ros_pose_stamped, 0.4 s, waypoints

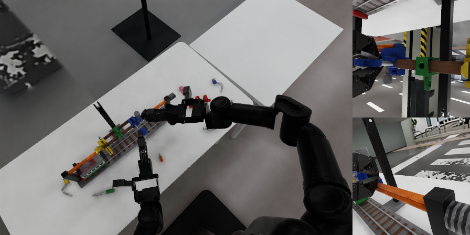R 616 -151 169, 70 61 -36, -42 -4 -90, 0. L 560 -88 172, 84 -54 1, -2 -1 100, 12. Camera 242 6 1053, 28 -27 -92, -69 -72 0
right_pose: {position: {x: 0.6165, y: -0.1514, z: 0.1692}, orientation: {x: -0.701, y: 0.432, z: -0.168, w: 0.541}}
right_gripper: {position: 0.0000}
left_pose: {position: {x: 0.5605, y: -0.0875, z: 0.1719}, orientation: {x: 0.620, y: 0.329, z: 0.346, w: 0.622}}
left_gripper: {position: 0.0118}

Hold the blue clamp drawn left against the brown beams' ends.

right_pose: {position: {x: 0.6154, y: -0.1469, z: 0.1704}, orientation: {x: -0.701, y: 0.430, z: -0.164, w: 0.544}}
left_pose: {position: {x: 0.5668, y: -0.0877, z: 0.1720}, orientation: {x: 0.620, y: 0.330, z: 0.346, w: 0.622}}
left_gripper: {position: 0.0000}
